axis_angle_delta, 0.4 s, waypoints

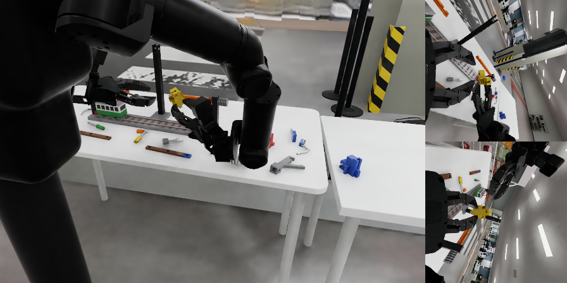R 448 -183 170, 69 71 15, 65 -70 30, 22. L 421 -95 209, 71 -63 -30, -70 -65 -29, 46. Camera -420 -484 559, 84 19 -50, 22 -98 1

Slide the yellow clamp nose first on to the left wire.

right position: 0.7 4.8 0.2; rotation: 0.97 -0.18 -0.16 10.3; gripper: 0.0
left gripper: 4.4
